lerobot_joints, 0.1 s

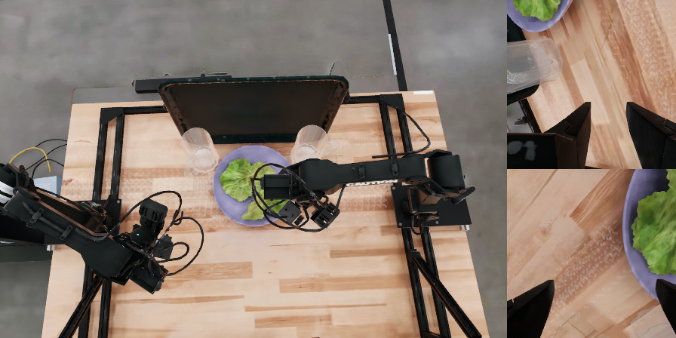R joints -2 106 87 -72 0 -47, 16 -125 116, 0 -4 -100, 72 70 -3, 72. L joints -35 77 51 -71 -36 -11, -20 257 131, 54 -24 -81, -72 37 -59, 25. Camera -163 6 1003, 30 0 -95, -5 -100 -1
{"right_j1.pos": -1.9, "right_j2.pos": 106.4, "right_j3.pos": 86.5, "right_j4.pos": -71.8, "right_j5.pos": -0.5, "right_j6.pos": -46.9, "right_grip.pos": 90, "left_j1.pos": -34.6, "left_j2.pos": 76.8, "left_j3.pos": 50.9, "left_j4.pos": -71.0, "left_j5.pos": -35.7, "left_j6.pos": -10.6, "left_grip.pos": 31}

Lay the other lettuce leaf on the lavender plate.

{"right_j1.pos": -2.1, "right_j2.pos": 94.6, "right_j3.pos": 74.9, "right_j4.pos": -72.3, "right_j5.pos": -0.5, "right_j6.pos": -47.1, "right_grip.pos": 91, "left_j1.pos": -34.6, "left_j2.pos": 76.8, "left_j3.pos": 50.9, "left_j4.pos": -71.0, "left_j5.pos": -35.7, "left_j6.pos": -10.6, "left_grip.pos": 33}
